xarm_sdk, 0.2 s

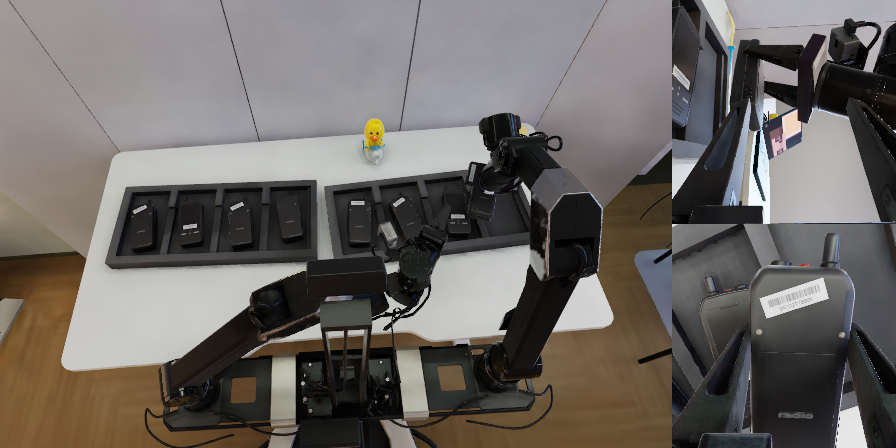R 375 -344 110, 39 -13 -91, -32 -95 0, 54. L 268 -216 154, 85 -53 -1, -2 -4 100, 61. Camera -161 11 890, 50 -1 -86, -5 -100 -2
right.set_servo_cartesian([375.1, -343.6, 110.0, 179.9, -24.0, -18.4])
right.set_gripper_position(480)
left.set_servo_cartesian([267.7, -215.7, 154.2, 90.4, -2.8, 58.1])
left.set_gripper_position(543)

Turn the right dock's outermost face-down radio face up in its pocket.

right.set_servo_cartesian([370.5, -329.4, 123.8, 180.4, -24.9, -23.6])
right.set_gripper_position(119)
left.set_servo_cartesian([263.9, -227.4, 144.7, 90.4, -1.9, 58.0])
left.set_gripper_position(532)
